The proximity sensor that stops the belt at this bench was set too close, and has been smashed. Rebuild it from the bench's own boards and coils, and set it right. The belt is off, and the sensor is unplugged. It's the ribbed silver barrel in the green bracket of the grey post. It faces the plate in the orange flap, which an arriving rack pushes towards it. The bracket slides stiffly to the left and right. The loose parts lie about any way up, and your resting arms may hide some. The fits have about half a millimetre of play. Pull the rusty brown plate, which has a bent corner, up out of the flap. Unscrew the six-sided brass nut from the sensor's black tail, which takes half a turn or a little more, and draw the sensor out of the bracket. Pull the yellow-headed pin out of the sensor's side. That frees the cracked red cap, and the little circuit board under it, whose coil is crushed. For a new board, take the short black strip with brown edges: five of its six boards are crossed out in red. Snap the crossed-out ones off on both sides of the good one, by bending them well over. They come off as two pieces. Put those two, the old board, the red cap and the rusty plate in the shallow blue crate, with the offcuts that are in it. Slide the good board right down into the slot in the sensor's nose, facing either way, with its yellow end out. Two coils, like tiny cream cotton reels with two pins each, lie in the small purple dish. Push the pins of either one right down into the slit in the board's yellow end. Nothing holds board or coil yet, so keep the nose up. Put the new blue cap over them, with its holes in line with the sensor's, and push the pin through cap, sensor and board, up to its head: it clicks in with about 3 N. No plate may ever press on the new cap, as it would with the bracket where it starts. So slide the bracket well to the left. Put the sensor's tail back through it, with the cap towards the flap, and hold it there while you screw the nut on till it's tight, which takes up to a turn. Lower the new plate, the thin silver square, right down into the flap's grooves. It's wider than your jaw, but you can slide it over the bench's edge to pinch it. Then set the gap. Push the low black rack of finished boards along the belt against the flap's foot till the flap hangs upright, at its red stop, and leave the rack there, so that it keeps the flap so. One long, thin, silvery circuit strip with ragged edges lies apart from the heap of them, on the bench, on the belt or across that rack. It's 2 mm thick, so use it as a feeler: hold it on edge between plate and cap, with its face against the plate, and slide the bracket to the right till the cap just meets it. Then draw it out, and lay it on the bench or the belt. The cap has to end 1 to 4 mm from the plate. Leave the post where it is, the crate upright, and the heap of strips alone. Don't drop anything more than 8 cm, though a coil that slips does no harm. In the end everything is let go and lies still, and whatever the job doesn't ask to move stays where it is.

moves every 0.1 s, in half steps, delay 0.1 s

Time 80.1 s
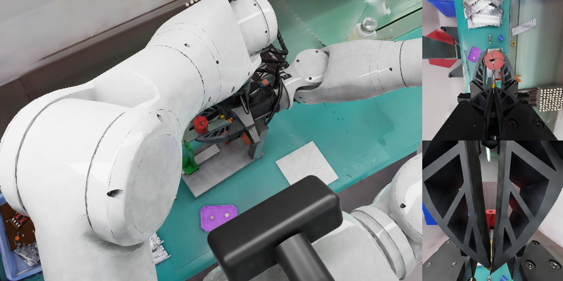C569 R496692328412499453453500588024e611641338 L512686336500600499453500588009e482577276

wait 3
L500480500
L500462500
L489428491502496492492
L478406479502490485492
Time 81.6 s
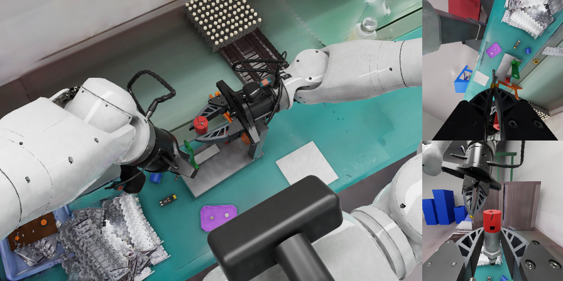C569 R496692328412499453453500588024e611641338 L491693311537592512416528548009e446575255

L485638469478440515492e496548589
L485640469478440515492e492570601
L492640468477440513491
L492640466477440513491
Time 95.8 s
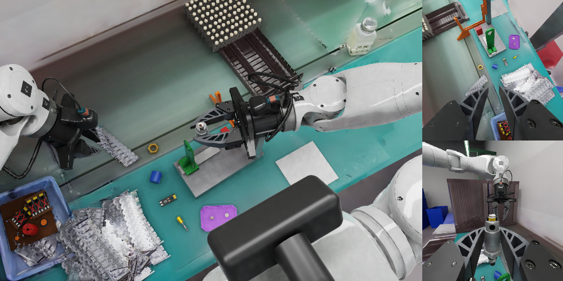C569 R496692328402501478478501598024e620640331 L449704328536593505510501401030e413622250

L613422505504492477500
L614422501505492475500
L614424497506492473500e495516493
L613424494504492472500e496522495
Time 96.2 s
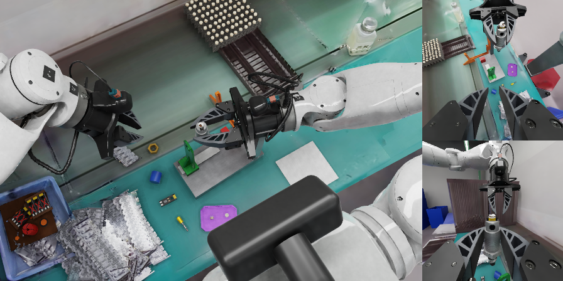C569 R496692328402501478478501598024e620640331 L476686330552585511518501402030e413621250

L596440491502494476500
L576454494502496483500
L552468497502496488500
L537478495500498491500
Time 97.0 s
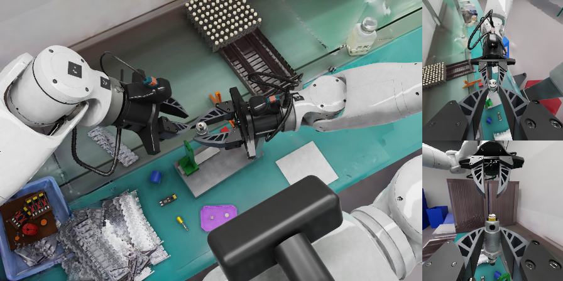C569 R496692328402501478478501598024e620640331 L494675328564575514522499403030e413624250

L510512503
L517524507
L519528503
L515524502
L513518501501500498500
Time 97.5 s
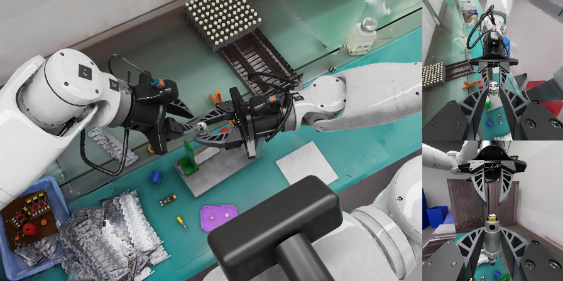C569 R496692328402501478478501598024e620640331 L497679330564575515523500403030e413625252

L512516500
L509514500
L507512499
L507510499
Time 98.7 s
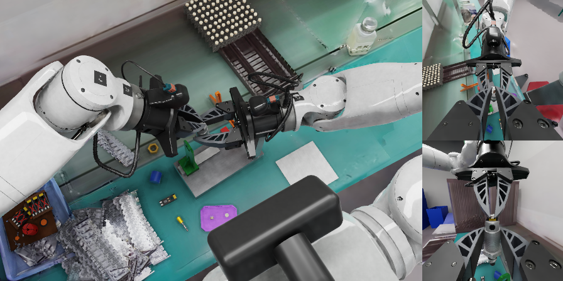C569 R496692328402501478478501598024e620640331 L501683330565575515522500403014e414627254

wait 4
L498486499
L497470501
L497458501
L497456501
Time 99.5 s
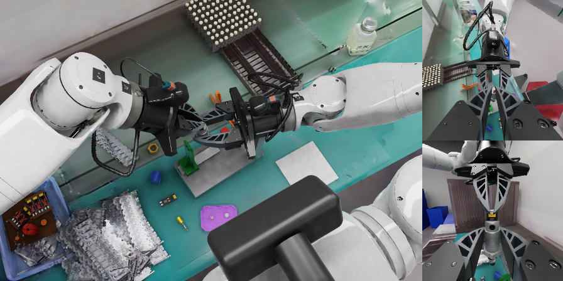C569 R496692328402501478478501598024e620640331 L500679330565575515522500403014e414626254

L497456501
L499454502
L499470502
L499486502
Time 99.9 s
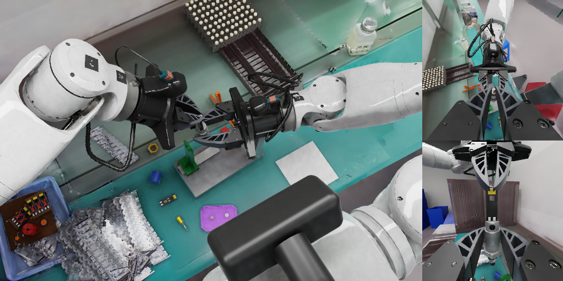C569 R496692329402502478478501598024e620640331 L500672330564575515523500403014e414623254

hold
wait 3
L477514504497498505490
L456530505494498511490
L423556508489496519490
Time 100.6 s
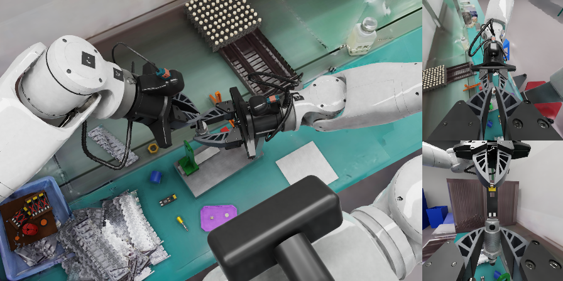C569 R496692329402502478478501598024e620640331 L496674330562577514523499403014e414622254

L403572510489496524490
L393578512488494525490
L394578510487494527490
L396578507487494527490e502514513
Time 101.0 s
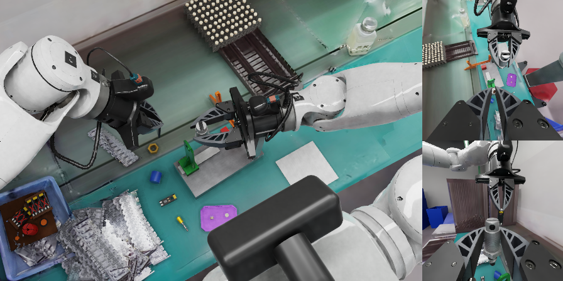C569 R496692329402501478478501598024e620640331 L475689332546588509527495404014e414622254

L396580502486494529490e502520513
L400584495486494526490
L403586490487494527490
L402588478488494530490
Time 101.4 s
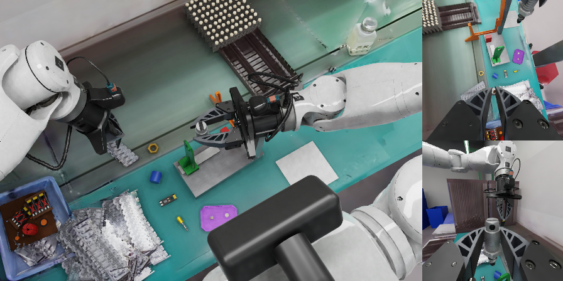C569 R496692329402501478478501598024e620640331 L453705332527596502533493406014e415624256

L405588468488494530490
L410590457487494532490
L414590448487494532490
L422588439488494530490
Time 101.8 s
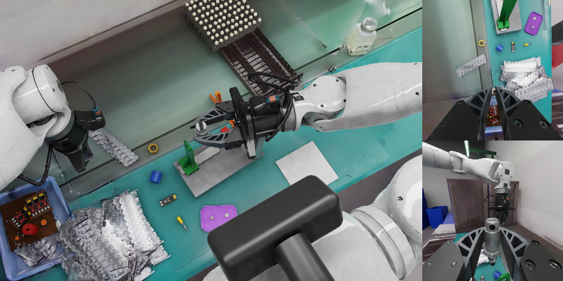C569 R496692329402501478478501598024e620640331 L434722325505600496538494408014e415627256

L423590432488494530490e493538484
L426590427488494530490e492544482
L432590424489494528490
L433590422491494529490
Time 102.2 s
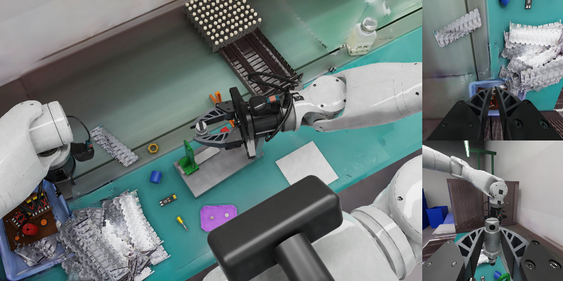C569 R496692329402501478478501598024e620640331 L418739312483598489544497410014e414634254

L432590421491494529490
L459578446493496517490
L486566472494498506490
L500538491497500501514
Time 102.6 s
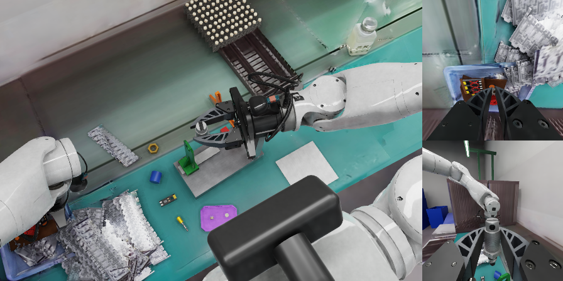C569 R496692329402501478478501598024e620640331 L408754302470594484548500412014e414640253

L506516497498502499514
L504502502500502500511
hold
hold
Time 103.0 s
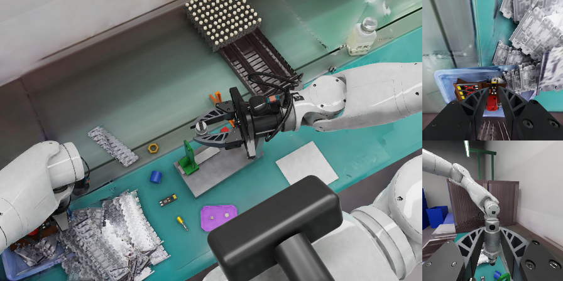C569 R496692329402501478478501598024e620640331 L409756301470594483547499412027e414642254

hold
hold
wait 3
L500482500
L500464500
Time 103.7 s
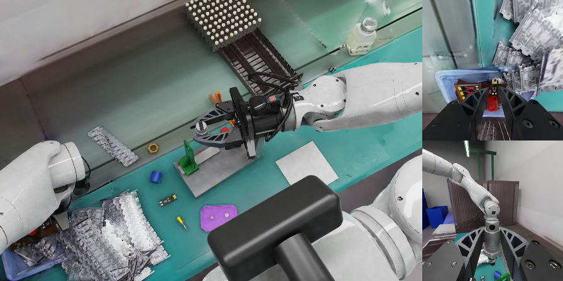C569 R496692329402501478478501598024e620640331 L410755301470594483546499411027e414640254

L508444490489520499505
L520434481478542499505
L529440480470560500500
L537452479466570500500
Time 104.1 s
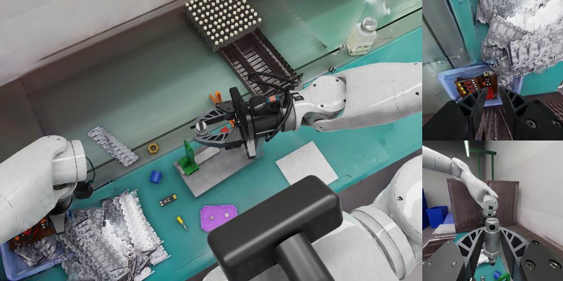C569 R496692329402501478478501598024e620640331 L414744298466592479521486403031e415632256

L538458473462572499500
L537460475462572499500
L537460475463572500500
L540460474463570500500
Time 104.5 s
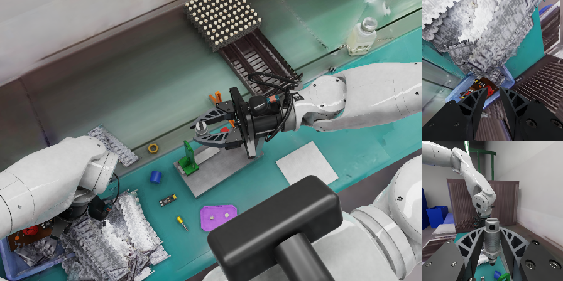C569 R496692329402501478478501598024e620640331 L422737291455586475471459413031e419623264

L541460472462570499500
L538462473462572499500
L539462471462572499500e553448550
L541462472462572499500e562442553
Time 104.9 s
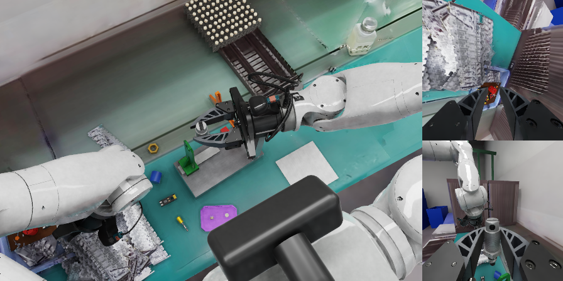C569 R496692329402501478478501598024e620640331 L430730285444580478435441453031e426616272

L552458476457564495500
L569458479454554488500
L583472498463500480500e552476538
L592486516470450479500e546494537
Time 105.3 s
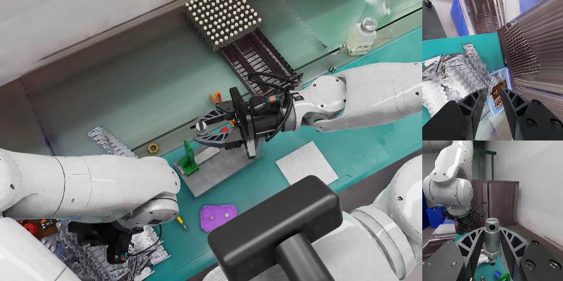C569 R496692329402501478478501598024e620640331 L444723278445577468420440493031e435610280

L577496542487428482500
L570506539494424481500
L555510537505422482500e481514489
L544514540513422484500e471504477
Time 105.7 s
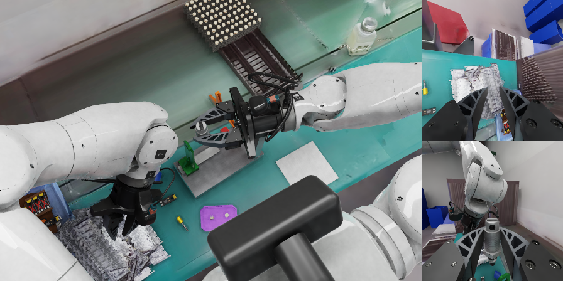C569 R496692329402501478478501598024e620640331 L460723286481581444427450454031e436611281

L531514542521422487500
L527516542525422488500
L527522542526424494500
L530532544527424497500
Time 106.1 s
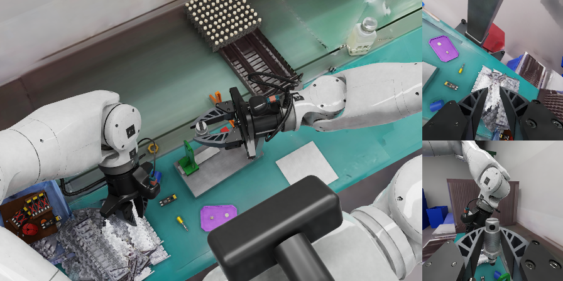C569 R496692329402501478478501598024e620640331 L466727296515590459462466414031e428614274

L537554545527426506500e455544457
L541572546525426514500e466566474
L551590540522434521500
L550604537518440530500
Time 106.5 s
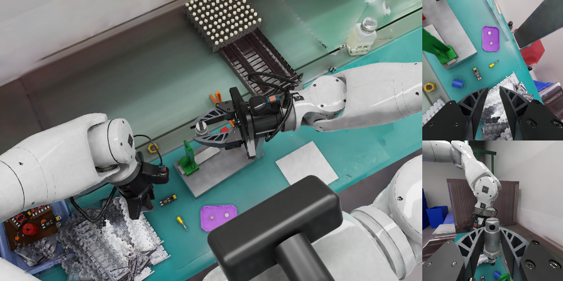C569 R496692329402501478478501598024e620640331 L472741308517598489517486402031e423624270

L552594526511456526500
L548580517506466519500
L534556512505476512500
L528540504503484506500
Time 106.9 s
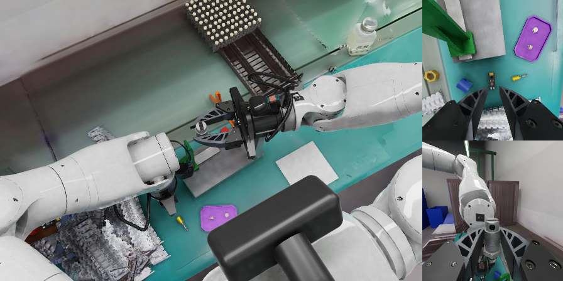C569 R496692329402501478478501598024e620640331 L479757313501600500543499410031e427641276

L515518502501490503500e514516512
L510506499e509496512
L498500504
hold
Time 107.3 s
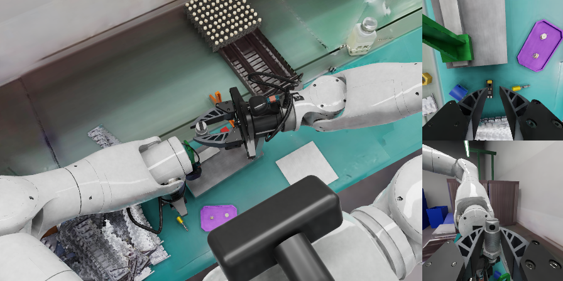C569 R496692329402501478478501598024e620640331 L481759314500600500547500412031e429645277

hold
hold
L497510505
L495520509500502500500
L496522507e521488523
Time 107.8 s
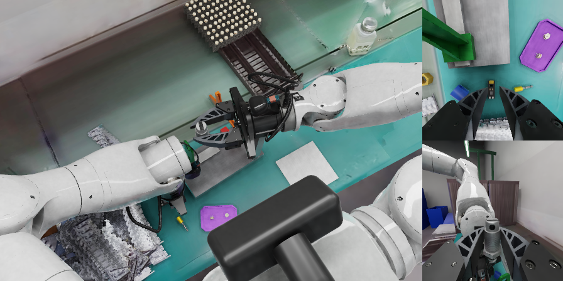C569 R496692329402501478478501598024e620640331 L480761315500600500547500412031e430644278

L499514502e520480525
L494508506
L495510504
L499512502
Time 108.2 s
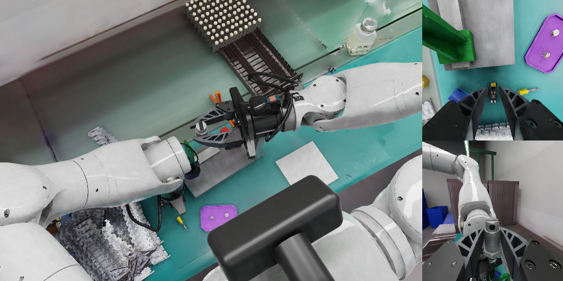C569 R496692329402501478478501598024e620640331 L480764316500600500547500411031e433643282

L501514498e516490516
L501512498e519484520
L495508502
L496506503
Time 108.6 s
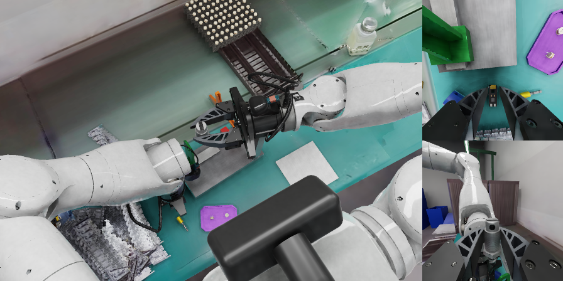C569 R496692329402501478478501598024e620640331 L480766315500600500546500411031e435642284

L500504500500500500468
L503504499500500500468e508496507
L501502498500500500482e506494506
L501502498500502500485
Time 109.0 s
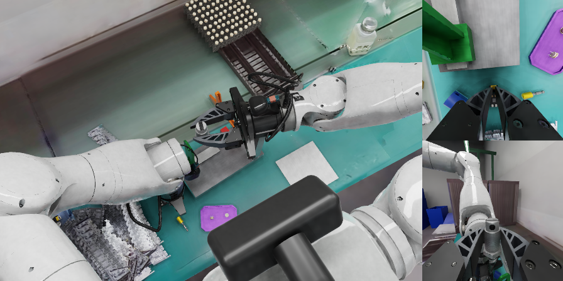C569 R496692329402501478478501598024e620640331 L480766316500600500546500411015e436641285

L501502498498500499485
L501502498498500499486
hold
hold
